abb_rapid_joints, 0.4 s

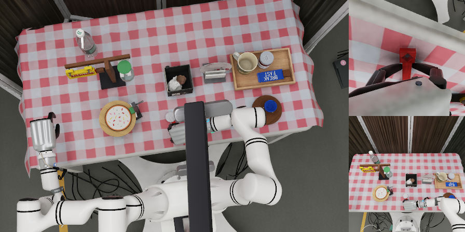R joints 74 -107 -34 -56 -103 70 -20, 270 -17 8, 32 12 -94, -35 94 0, 16, tips 2 80 127, 4 120 133, -8 89 82, -26 88 79, -46 93 78. L joints -8 -67 -1 -88 81 88 5, 352 436 215, 52 -25 -81, 85 9 52, 24, tips -3 72 131, -1 119 138, 9 85 83, 27 86 78, 45 93 75. Camera 37 37 1814, 17 -2 -99, -14 -99 0
T_ROB_R: MoveAbsJ [73.9,-107.2,-34.2,-56.5,-103.0,69.6,-20.4], vmax, fine, tool0;
T_ROB_R: g_MoveTo 15.8;
T_ROB_R: Set_thumb [1.7,79.6,127.5];
T_ROB_R: Set_index [3.9,119.8,133.5];
T_ROB_R: Set_middle [-8.1,88.6,82.0];
T_ROB_R: Set_ring [-26.3,87.9,78.9];
T_ROB_R: Set_little [-45.6,93.0,77.7];
T_ROB_L: MoveAbsJ [-8.0,-67.3,-1.1,-88.2,81.2,87.9,4.6], vmax, fine, tool0;
T_ROB_L: g_MoveTo 23.5;
T_ROB_L: Set_thumb [-3.3,71.8,130.9];
T_ROB_L: Set_index [-1.4,118.8,137.8];
T_ROB_L: Set_middle [9.1,85.2,82.6];
T_ROB_L: Set_ring [26.9,86.3,78.0];
T_ROB_L: Set_little [45.4,92.6,75.1];

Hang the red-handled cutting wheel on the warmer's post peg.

T_ROB_R: MoveAbsJ [78.1,-97.1,-29.5,-72.7,-96.9,68.4,-17.3], vmax, fine, tool0;
T_ROB_R: g_MoveTo 0.0;
T_ROB_R: Set_index [3.9,119.7,133.4];
T_ROB_R: Set_middle [-8.1,88.6,82.1];
T_ROB_R: Set_little [-45.6,93.0,77.8];
T_ROB_L: g_MoveTo 29.8;
